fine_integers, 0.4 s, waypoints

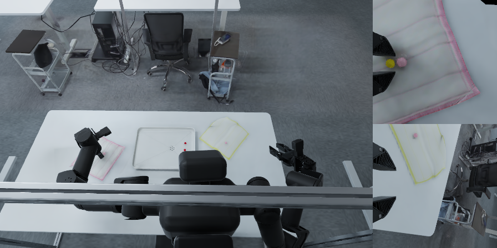R 376 -440 168, 76 32 -56, 38 -92 0, 41. L 375 594 20, 0 0 -100, -72 -69 0, 26. Camera -194 29 1246, 55 2 -83, 2 -100 -1
37593,-44024,16762,-25779,-5083,-13600,4118,37538,59448,2016,28887,-12310,50,2622

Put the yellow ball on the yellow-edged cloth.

37602,-44036,16766,-25777,-5085,-13594,4218,37589,59535,1540,28896,-12305,54,736
